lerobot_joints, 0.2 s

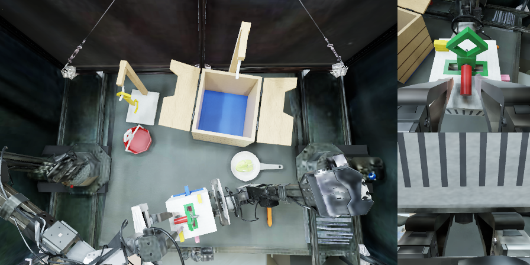R joints 15 28 41 2 -80 0, -132 32 148, -23 96 16, 97 24 -1, 22. L joints -37 -9 17 49 57 -73, -139 68 284, 23 -75 -62, -96 -29 0, 26. Camera -1 1 881, 17 2 -98, 0 -100 -2
{"right_j1.pos": 14.6, "right_j2.pos": 27.7, "right_j3.pos": 41.0, "right_j4.pos": 1.7, "right_j5.pos": -79.6, "right_j6.pos": -0.3, "right_grip.pos": 35, "left_j1.pos": -37.4, "left_j2.pos": -8.7, "left_j3.pos": 17.1, "left_j4.pos": 48.7, "left_j5.pos": 57.2, "left_j6.pos": -72.7, "left_grip.pos": 43}

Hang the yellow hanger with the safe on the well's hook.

{"right_j1.pos": 14.6, "right_j2.pos": 27.7, "right_j3.pos": 41.0, "right_j4.pos": 1.7, "right_j5.pos": -79.6, "right_j6.pos": -0.3, "right_grip.pos": 0, "left_j1.pos": -39.8, "left_j2.pos": -12.1, "left_j3.pos": 16.1, "left_j4.pos": 47.4, "left_j5.pos": 62.4, "left_j6.pos": -69.9, "left_grip.pos": 44}
